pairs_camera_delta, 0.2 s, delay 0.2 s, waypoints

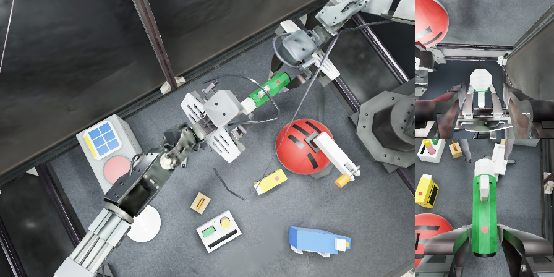R 155 -123 596, -48 50 72, -62 -78 13, 31. L 69 -66 565, 66 -45 61, -63 -77 12, 46. Camera 753, 0 -17 -99

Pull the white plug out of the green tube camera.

R: position x=-1 y=+0 z=-1 rotation rx=+0.0 ry=+0.0 rz=-0.1 grip=-31 | L: position x=+15 y=-4 z=+12 rotation rx=+0.3 ry=-0.2 rz=+0.5 grip=-1
